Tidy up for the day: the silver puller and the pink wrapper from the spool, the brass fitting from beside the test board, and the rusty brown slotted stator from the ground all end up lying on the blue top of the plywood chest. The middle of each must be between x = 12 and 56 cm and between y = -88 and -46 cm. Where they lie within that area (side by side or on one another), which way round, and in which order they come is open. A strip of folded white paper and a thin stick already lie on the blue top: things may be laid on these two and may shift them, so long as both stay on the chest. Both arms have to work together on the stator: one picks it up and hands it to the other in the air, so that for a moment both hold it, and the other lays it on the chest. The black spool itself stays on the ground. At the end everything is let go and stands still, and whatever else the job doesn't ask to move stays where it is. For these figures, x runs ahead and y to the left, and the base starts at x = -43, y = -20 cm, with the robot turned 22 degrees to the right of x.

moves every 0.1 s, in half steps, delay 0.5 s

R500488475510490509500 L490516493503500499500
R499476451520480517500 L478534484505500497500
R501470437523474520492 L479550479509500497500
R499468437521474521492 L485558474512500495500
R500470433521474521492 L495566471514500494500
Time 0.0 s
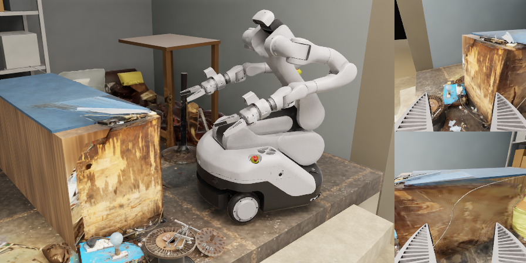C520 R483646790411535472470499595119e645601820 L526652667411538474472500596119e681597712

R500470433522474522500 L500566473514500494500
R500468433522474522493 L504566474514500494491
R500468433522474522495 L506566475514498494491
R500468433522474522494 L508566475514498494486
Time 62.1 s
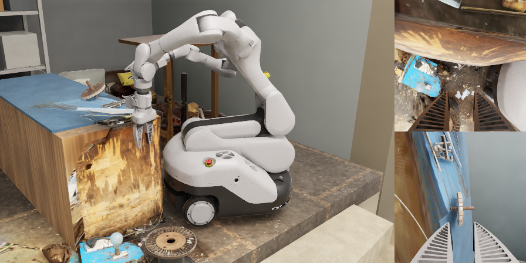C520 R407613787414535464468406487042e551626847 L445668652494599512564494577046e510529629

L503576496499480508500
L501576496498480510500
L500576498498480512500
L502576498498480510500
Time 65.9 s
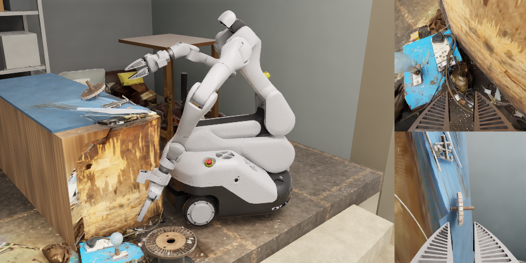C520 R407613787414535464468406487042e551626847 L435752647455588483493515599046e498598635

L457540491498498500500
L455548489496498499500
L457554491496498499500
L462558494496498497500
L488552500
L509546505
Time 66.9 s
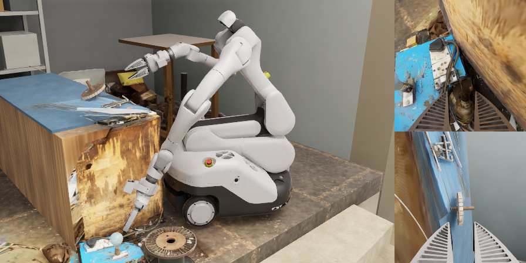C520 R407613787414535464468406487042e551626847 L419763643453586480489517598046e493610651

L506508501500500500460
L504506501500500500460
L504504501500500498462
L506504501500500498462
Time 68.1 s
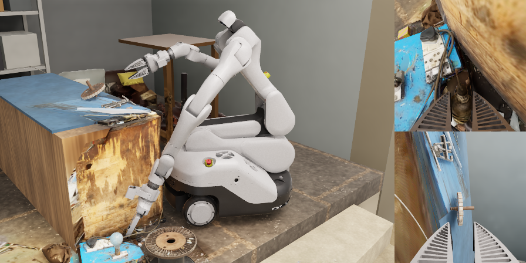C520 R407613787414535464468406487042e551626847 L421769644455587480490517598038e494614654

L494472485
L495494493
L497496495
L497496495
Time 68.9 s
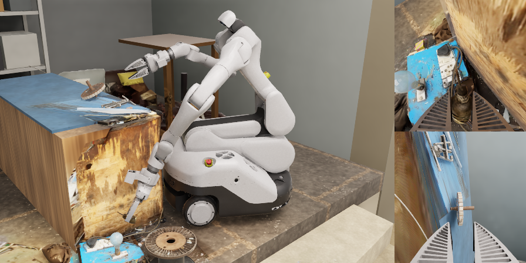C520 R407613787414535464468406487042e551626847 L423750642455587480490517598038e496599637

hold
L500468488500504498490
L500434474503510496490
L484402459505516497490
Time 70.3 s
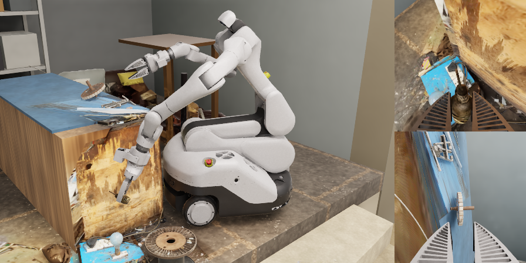C520 R407613787414535464468406487042e551626847 L418714629460592499517508598038e508571620

L454378483507518497490e481468515
L465390493507516497490
L460390498504516499490
L448380506502516500490
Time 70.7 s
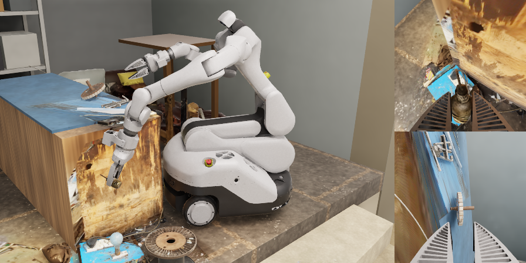C520 R407613787414535464468406487042e551626847 L411688622465593512535501594038e508559620

L443378516500516502490
L441380527497516504490
L442386536493516503490
L442394552490518502490
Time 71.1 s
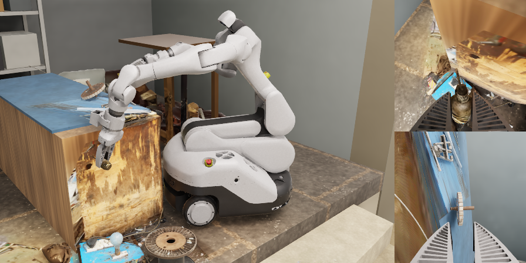C520 R407613787414535464468406487042e551626847 L404665619469593520546496589038e503551625

L439400566487520504490
L441414582483524505490
L443426592479526505490
L454448588479524503490
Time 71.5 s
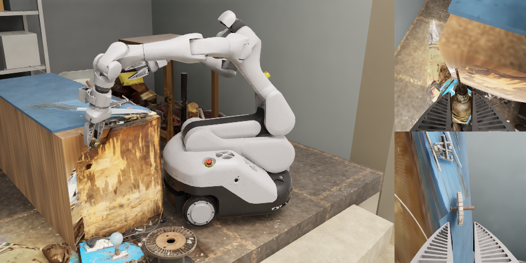C520 R407613787414535464468406487042e551626847 L395646621471593521553497585038e496544633

L464466577482522501490
L473480573484520500490
L474486575484522500490
L476494577484524502490
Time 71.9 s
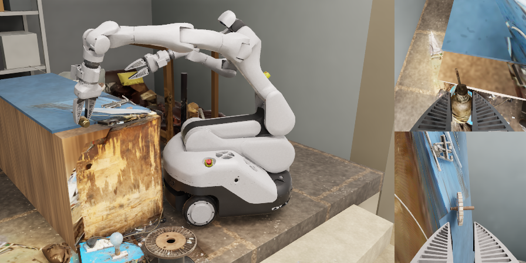C520 R407613787414535464468406487042e551626847 L384628634471595515564508576038e488537646

L476498577484524502490
L478504576484524500490
L480510578484526500490
L486522579484526498490
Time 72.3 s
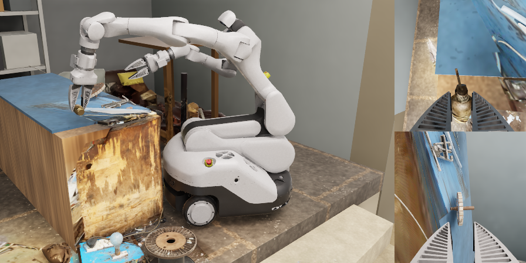C520 R407613787414535464468406487042e551626847 L377621649472596506576518563038e483533660

L487528575486524498490
L489534571488522498490
L490536563488520498490
L493528543492514499490e491518543
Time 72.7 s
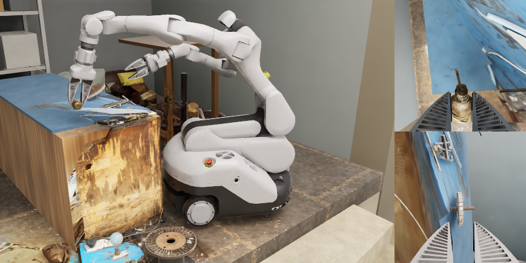C520 R407613787414535464468406487042e551626847 L372621664472596499584525547038e480533670

L498532528496508497490
L496526524
L499532520500504500490
L502530514
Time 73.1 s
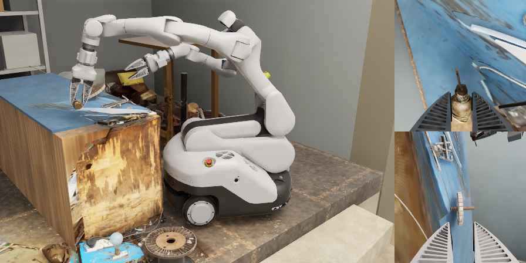C520 R407613787414535464468406487042e551626847 L369626676472596494590529531038e478536678

L504526511
L502520510500502498490
L502518510
L503516509
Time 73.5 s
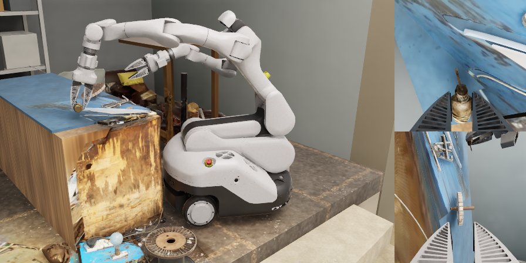C520 R407613787414535464468406487042e551626847 L368631680472596492592529527038e477538683

L503516505
L502516502
L502516502
L504514503
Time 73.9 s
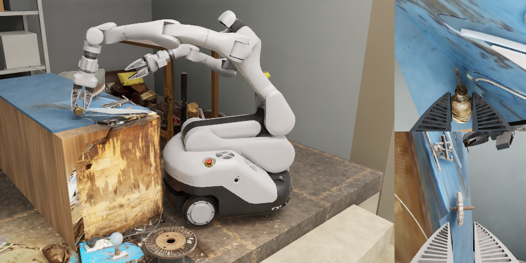C520 R407613787414535464468406487042e551626847 L368634681472596492592530526038e476540683

L503508505
L503506505
L501504504
L501504504
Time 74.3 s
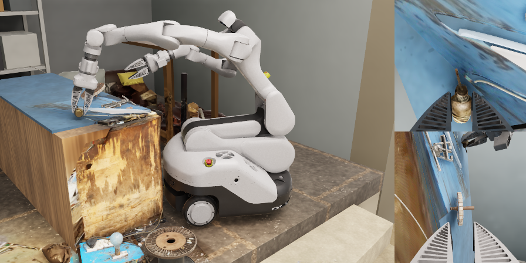C520 R407613787414535464468406487042e551626847 L368637681472596492592529526038e476540683

L501504504
L501504504
L501502504
L501502504
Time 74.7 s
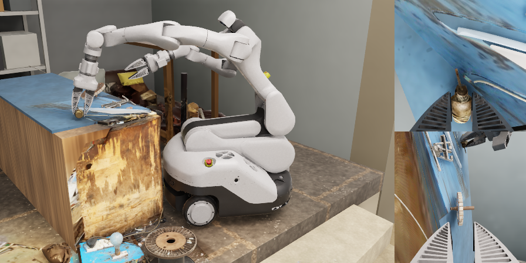C520 R407613787414535464468406487042e551626847 L368638681472596492592529526038e476541683

hold
hold
hold
hold
L500500500500500500514
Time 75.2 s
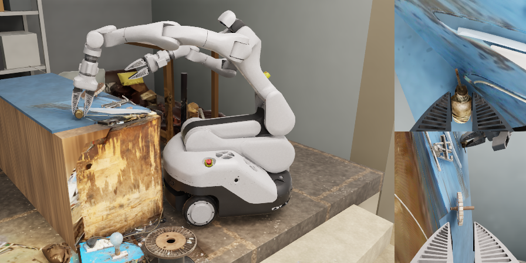C520 R407613787414535464468406487042e551626847 L368638681472596492592529526038e476541683

L500500500500500500513
L506478501500500500512
L514458504
L518424501500498500510
L520404501500498500510
L516386500500498502540
L514378500500498502539
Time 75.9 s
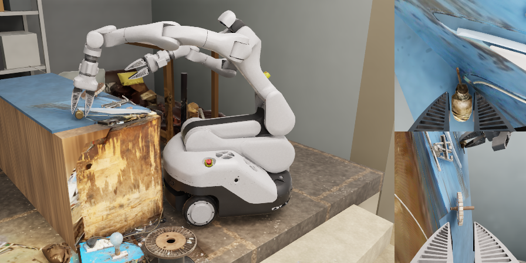C520 R407613787414535464468406487042e551626847 L369637682473596493592528525048e477539682

L505422497499498504522
L495468495497500504505
L497494493
L499496494
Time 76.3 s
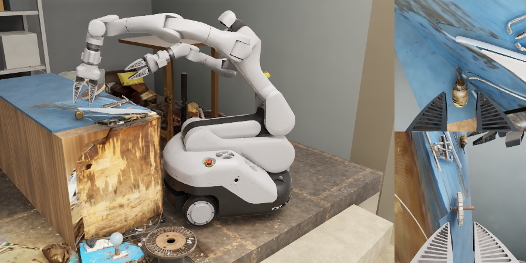C520 R407613787414535464468406487042e551626847 L374621684474596493593527526073e480532682

L499500494
L499498492
L497498493
L499498496
